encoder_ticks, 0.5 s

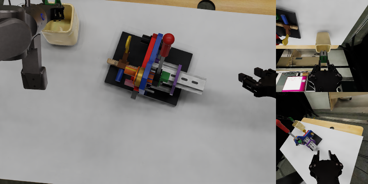R joints 55 82 -89 -110 87 18 7, 401 -232 171, 45 55 -70, 46 -82 -35, 39. L joints -87 53 111 -102 53 -15 -49, 509 231 181, 53 2 -85, -5 100 -1, 26. Camera 149 -7 1087, 20 2 -98, 10 -99 0
2672,2980,1040,801,3036,2257,2123,39,1055,2652,3313,886,2648,1872,1487,26

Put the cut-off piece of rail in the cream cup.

2672,2980,1040,801,3036,2257,2123,39,1064,2651,3324,876,2681,1892,1490,0
